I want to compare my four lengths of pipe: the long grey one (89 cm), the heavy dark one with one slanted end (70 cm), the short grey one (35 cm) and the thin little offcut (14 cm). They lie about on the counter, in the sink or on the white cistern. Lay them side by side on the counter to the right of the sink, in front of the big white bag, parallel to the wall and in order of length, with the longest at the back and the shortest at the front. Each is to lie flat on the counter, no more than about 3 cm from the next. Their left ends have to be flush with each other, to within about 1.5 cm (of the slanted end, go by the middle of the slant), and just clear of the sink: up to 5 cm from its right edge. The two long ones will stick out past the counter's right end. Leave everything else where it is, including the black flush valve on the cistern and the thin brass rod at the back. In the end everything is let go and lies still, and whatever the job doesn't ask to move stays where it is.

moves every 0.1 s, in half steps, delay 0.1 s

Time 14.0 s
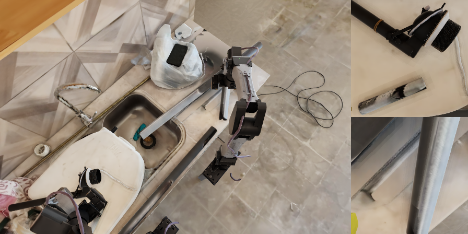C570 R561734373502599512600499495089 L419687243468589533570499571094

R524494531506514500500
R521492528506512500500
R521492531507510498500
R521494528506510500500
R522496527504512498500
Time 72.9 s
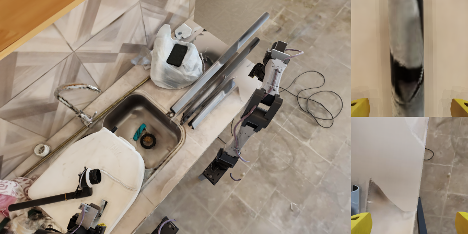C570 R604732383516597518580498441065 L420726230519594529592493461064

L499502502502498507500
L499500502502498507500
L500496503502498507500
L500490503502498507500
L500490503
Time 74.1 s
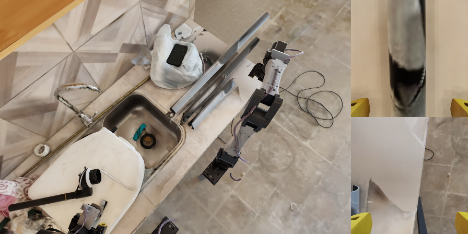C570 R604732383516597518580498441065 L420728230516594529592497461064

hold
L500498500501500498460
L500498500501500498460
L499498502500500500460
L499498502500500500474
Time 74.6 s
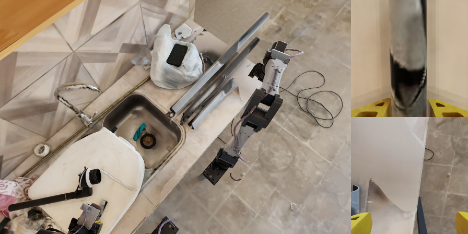C570 R604732383516597518580498441065 L420728230516594529592497461026

L500500500500500500476
L499500502500500500476
L499500502500500500476
L500476500
L499454502
L510428516502502504490
L521418531502504507490
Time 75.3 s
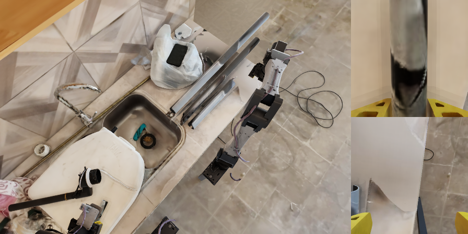C570 R604732383516597518580498441065 L421724230517594529592495461025

L542440546503504508490
L551464557504504511490
L561482561505502507490
L550498543
L550508543500498497490
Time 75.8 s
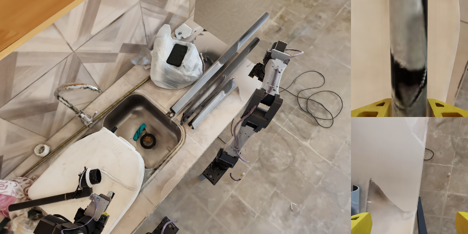C570 R604732383516597518580498441065 L430714238513594530590502456025

L555514547500500500490
L567514555
L549510535
L548512533498496499490
L551516539
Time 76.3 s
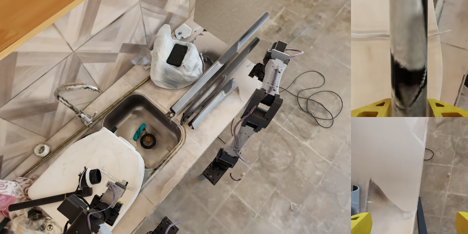C570 R604732383516597518580498441065 L442715249513594532588504453025

L560518547496500502490
L560518547497498503490
L560520547497496503490
L557518541496494502490
L556520543495494503490
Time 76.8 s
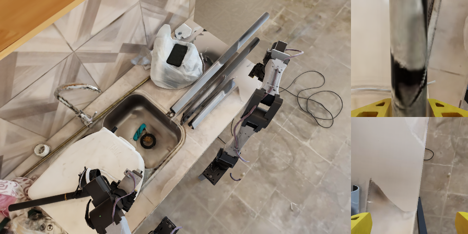C570 R604732383516597518580498441065 L455717261513593534585508447025

L554522544496494505490
L556524545496494505490
L535524527493490505490
L533528529492492503490
L538534538492494506490
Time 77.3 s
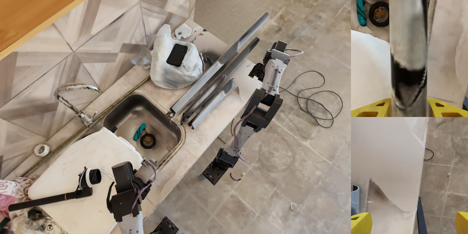C570 R604732383516597518580498441065 L468718271512593536583511446025

L552538550492498506490
L537534534492496506490
L532534536493494508490
L537530543498496509490
L551536552498498509490
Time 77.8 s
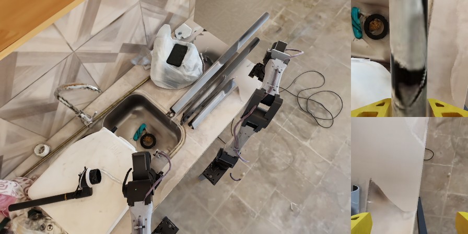C570 R604732383516597518580498441065 L478722280511593536582512443025

L534530540496496507490
L533528541498496509490
L538524551502498510490
L552524563504500511490
L535516551502498510490
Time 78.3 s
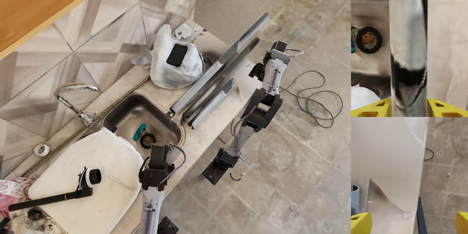C570 R604732383516597518580498441065 L489729288510594534579513441025

L535514551505498510490
L540516558508500509490
L553522567508502509490
L538520551505500510490
L538522551505500510490
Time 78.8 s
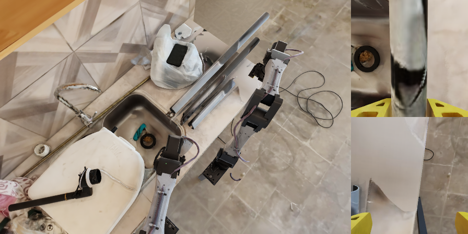C570 R604732383516597518580498441065 L500734297510593535577515438025

L541520559506500511490
L555524568506502511490
L539522552505500510490
L539522552506500508490
L544520559508500509490
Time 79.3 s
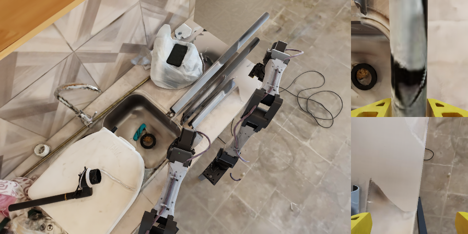C570 R604732383516597518580498441065 L509739305509593535574517436025

L558526568509502511490
L545524552506502511490
L536524547505500510490
L532518549506500508490
L535518548506500508490
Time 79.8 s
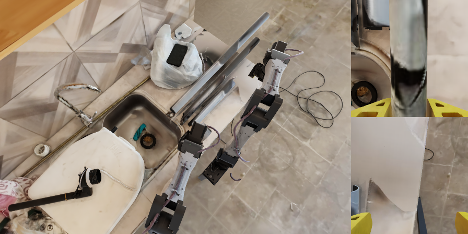C570 R604732383516597518580498441065 L519743313508593537572520434025

L531520540506500508490
L525520535506500508490
L516514527506500508490
L513512527506500508490
L515510526505500507490
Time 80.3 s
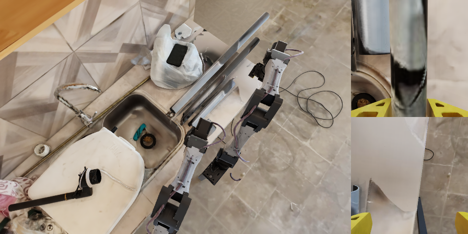C570 R604732383516597518580498441065 L525746319507592538571522433025

L516512527505500507490
L516514524505500507490
L514514520503500508490
L513514519503498508490
L508512518503498508490
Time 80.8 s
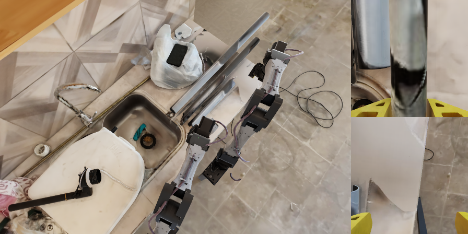C570 R604732383516597518580498441065 L527747322508592539570523432025

L504510514503498508490
L501510511502498507490
L501510508502498507490
L502510510502498507490
L501510508502498507490
L499510507500498506490
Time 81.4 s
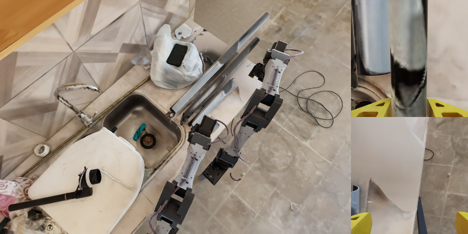C570 R604732383516597518580498441065 L529747323506591540570525433025

L499506504
hold
hold
hold
hold
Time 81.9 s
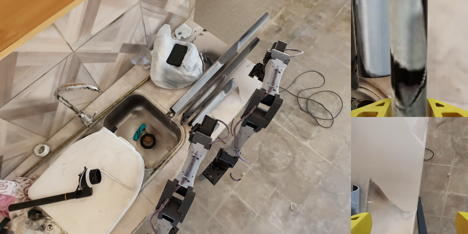C570 R604732383516597518580498441065 L529748324504591541570527433025

hold
L517508514
L534516532
L550526546
L552530547
L537522537
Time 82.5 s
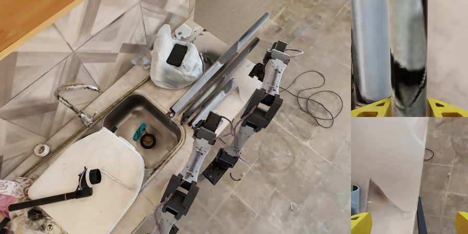C570 R604732383516597518580498441065 L535751330504591540569526433025

L528520532
L521518531
L521522531
L513520516
L503522508
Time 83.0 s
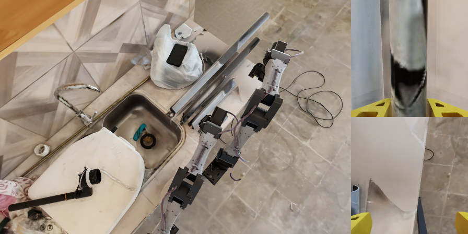C570 R604732383516597518580498441065 L541756337504591541570526433025

L498520506
L495520509
L495522509
L492522506
L490524505
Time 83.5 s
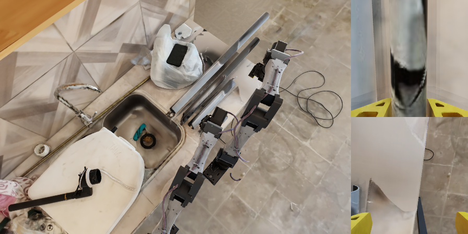C570 R604732383516597518580498441065 L542759338504591541570526433025

L489528504
L487532502
L487530500
L487528497
L488524495
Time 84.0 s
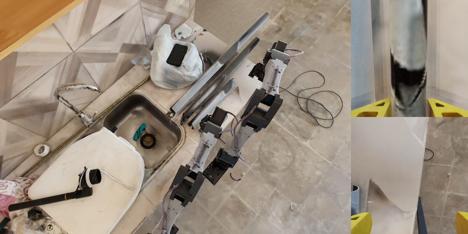C570 R604732383516597518580498441065 L542760339505591542570527434025

L488522495
L488520495
L488522495
L487520494
L490514497
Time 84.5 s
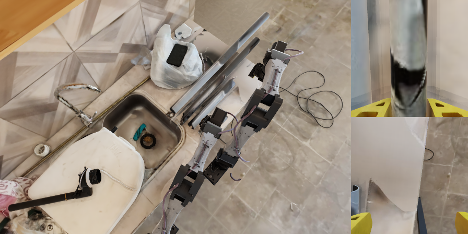C570 R604732383516597518580498441065 L542761339505591542570527433025

L493506499
L493504499
L496504499
L497504497
L497504497
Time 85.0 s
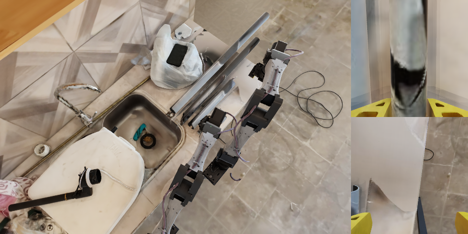C570 R604732383516597518580498441065 L541762339505591541570526433025

L497504497
L497504497
L497504497
L497504497
L497502497
L498498499
L498494499
L498494499500498500514
L500494500500498500507
L498494499500498500505
L503490500
L503492500
L502492501
L504482498
L505472497
L511454494502498501504
L515434492
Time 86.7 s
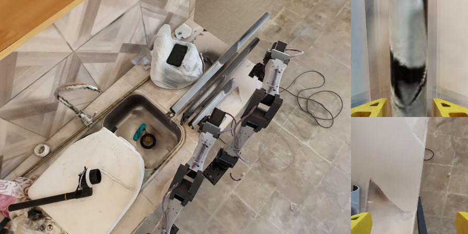C570 R604732383516597518580498441065 L540763338504592539570526433033

L512404495508500494512
L507374501513500488510
L491344498516500482512
L497354503518500482509
L480348501518502479505
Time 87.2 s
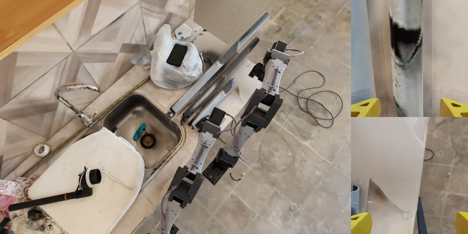C570 R604732383516597518580498441065 L537756333502594535569524432048

L471360494514504478508
L465362486511504478508
L475370489513504479507
L489382491514506481500
L507408492513506485500
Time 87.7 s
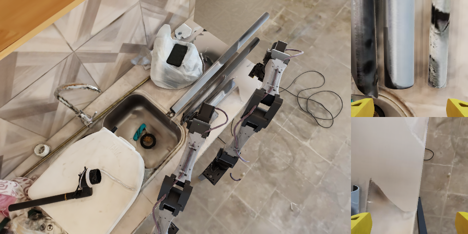C570 R604732383516597518580498441065 L527739332510592537573519434057

L514432493509506489500
L514442496509504492500
L514442499512504492500
L514440502512504492500
L514440502512504492500
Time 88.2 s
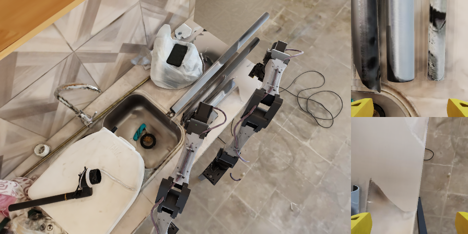C570 R604732383516597518580498441065 L527737331512592536572517433058

L515438505512502492500
L512450505511502494500
L509468505508500497500
L506486505
L503496505
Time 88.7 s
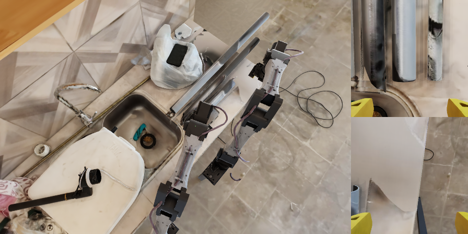C570 R604732383516597518580498441065 L528730331515590540572518433058

L503498503
hold
L502504501
L502504501
hold
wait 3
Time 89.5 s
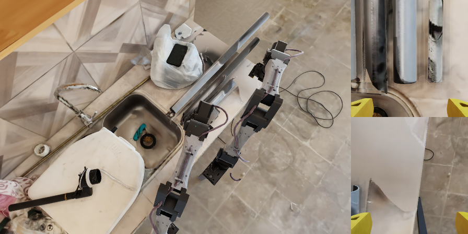C570 R604732383516597518580498441065 L528729332516590541572518433058

hold
L500504500
hold
hold
hold
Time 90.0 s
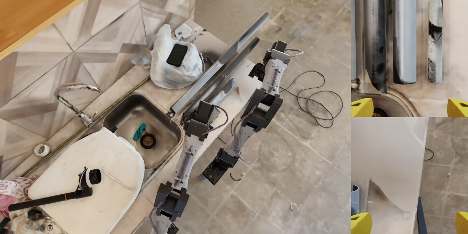C570 R604732383516597518580498441065 L528729332516590541572518433058

L500504500
hold
hold
hold
hold
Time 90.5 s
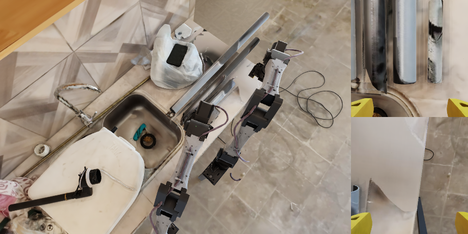C570 R604732383516597518580498441065 L528729332516590542572518433058

hold
hold
hold
hold
hold
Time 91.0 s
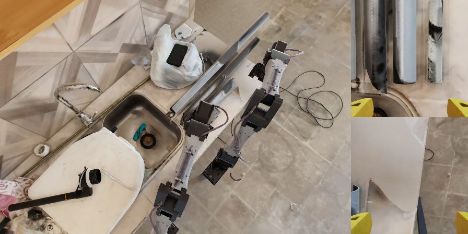C570 R604732383516597518580498441065 L528729332516590542572519433058

done
